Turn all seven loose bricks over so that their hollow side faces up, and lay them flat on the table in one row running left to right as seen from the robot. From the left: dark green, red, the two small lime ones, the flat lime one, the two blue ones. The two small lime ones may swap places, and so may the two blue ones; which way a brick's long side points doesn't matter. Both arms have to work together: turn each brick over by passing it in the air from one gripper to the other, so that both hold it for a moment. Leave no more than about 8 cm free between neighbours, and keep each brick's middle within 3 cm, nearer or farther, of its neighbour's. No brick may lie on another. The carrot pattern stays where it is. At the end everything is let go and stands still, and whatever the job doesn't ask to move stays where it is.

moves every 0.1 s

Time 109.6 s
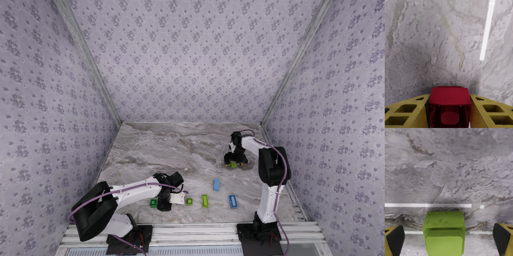C547 R571717366500600498600500504079 L471717306500600498505498400031

R499498497 L495503497500501503490
R499498497 L495503497500501503490
R499498498 L495503497500501503490
R500498497 L495503497500501503490
R500498498 L495503497
R500498498 L495502497
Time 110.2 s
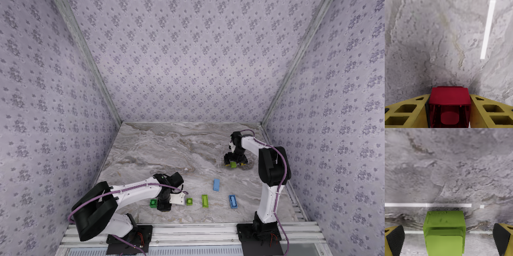C547 R571717366500600498600500504079 L470717306499600498504498400031

R500498498 L496502497
R500498498 L497501498
R500498498 L497501498
R500498498499500500460 L497500498499500501540
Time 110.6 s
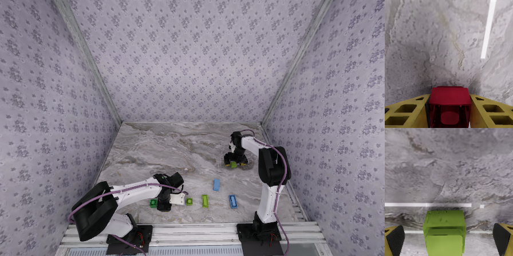C547 R571717365500600498600500504079 L470717306499600498504498400031

R499498499499500500460 L497498498499500501540
R499498499499500500461 L497494498499500501536
R499498501500500500481 L497490498499500501513
R499498502500500500490 L499481499499500498507
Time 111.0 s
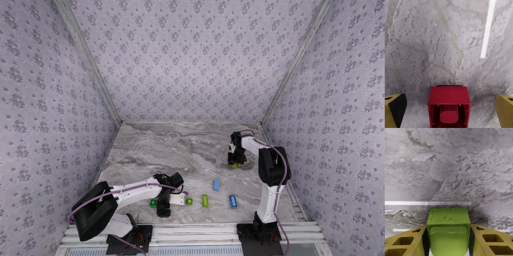C547 R572717364500600496600500504031 L470717305498600498504498400081

R499499502501500501491 L501472501500500494500
R499498502501500501491 L505465505501500487500
R499498502501500501491 L508462506501500482500
R499493503 L510465506499501479500
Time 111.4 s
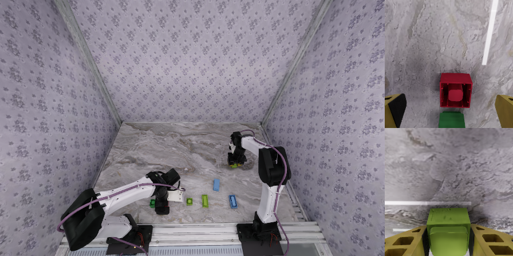C547 R572717364500600496600500504031 L470710307508600501506501400081

R499487503 L513468505498502477500
R495478501501500505490 L516472506499503476500
R491469501501500509490 L520472508500504475500
R483461500503500516490 L523473509501504473500
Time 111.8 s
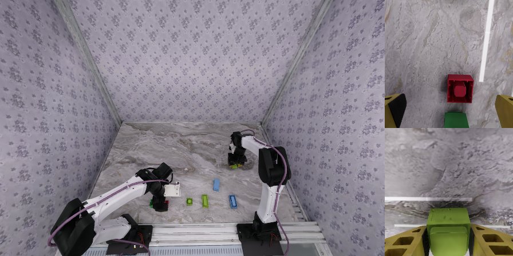C547 R571716362498600492600502504031 L472705309525597499507497400081

R476455499504500524490 L525473512502504472500
R467453495505500529490 L526472514503504471500
R462453492505500531490 L526472514504504470500
R456458488504499531490 L525473513504504471500
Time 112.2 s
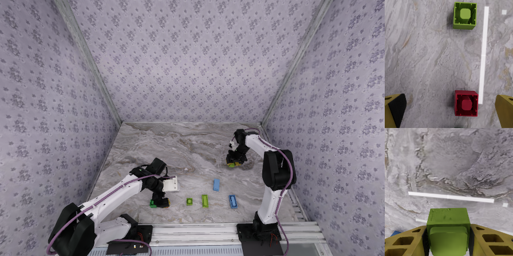C547 R564708361480598493598521501031 L475701313543590499508495400081

R452464483503498531490 L524473512504504472500
R459472484502499526490 L521476509504504476500
R458472485503499526490 L520476509505504477500
R454469487505500527490 L519475510505504476500
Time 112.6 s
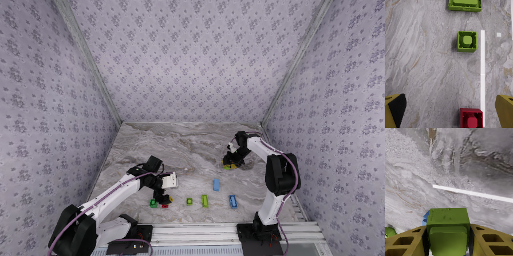C547 R553702353457590490590544500031 L480697316560580500507495400081

R458469492506500524490 L517476510505503478500
R456467494507501526490 L517475511505503477500
R454467496507501527490 L518475511505503477500
R459469496507501525490 L516476510505503479500
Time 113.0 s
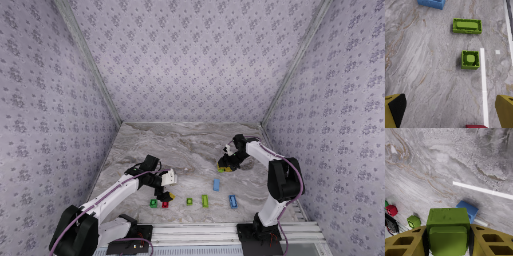C547 R544699348443581490582557498031 L483694318571571501507495400081

R456466495507501527490 L517476511505503478500
R455464495508502529490 L517475511504503477500
R459466496508501526490 L515478510503502479500
R457463497508501527490 L515476511503502478500
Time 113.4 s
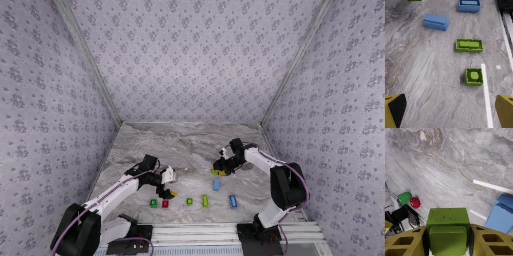C547 R533696341428569490569572495031 L486690321582558502505497400081

R455460498508501529490 L515474512503502477500
R460462498508501527490 L513475512503502479500
R458459496508500529490 L513473512503502478500
R456456497509500531490 L513471513504502477500
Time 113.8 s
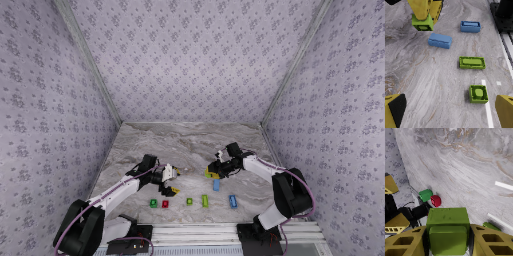C547 R523693337417555492555583491031 L490688324589545503506496400081

R460457497509499528490 L511473511504502479500
R460454498510499531490 L511472512504502477500
R460450499511500534490 L511470513505502475500
R462450496511500537490 L510471513505502473500
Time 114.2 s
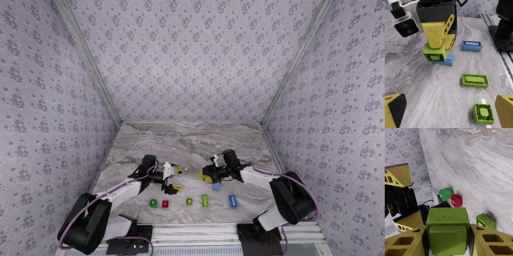C547 R514692333409540494541590488031 L492686326595531504506493400081

R464445497512499539490 L509468513507502472500
R469446499513499537490 L511464512510503474500
R473452496513498534490 L514462510512503477500
R481455494513497528490 L518464505512503482500
